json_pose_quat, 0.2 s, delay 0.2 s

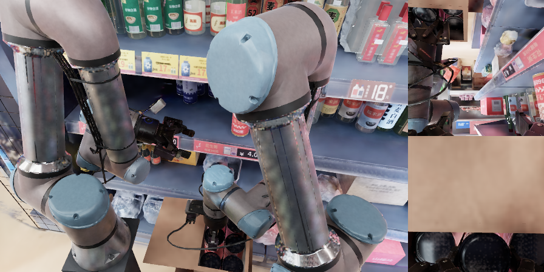R 103 -7 -465, 0 0 -100, 100 -8 0, 66. L 250 75 -193, -1 -94 -34, 100 -1 0, 88. Camera -328 -6 373, 74 6 -67, 8 -100 0
{"right": {"position": [0.103, -0.007, -0.465], "rotation": [0.001, 0.736, 0.677, -0.001], "gripper": 0.066}, "left": {"position": [0.250, 0.075, -0.193], "rotation": [0.403, 0.582, 0.575, -0.409], "gripper": 0.088}}

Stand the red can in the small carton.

{"right": {"position": [0.103, -0.006, -0.481], "gripper": 0.031}, "left": {"rotation": [0.403, 0.583, 0.575, -0.410], "gripper": 0.087}}
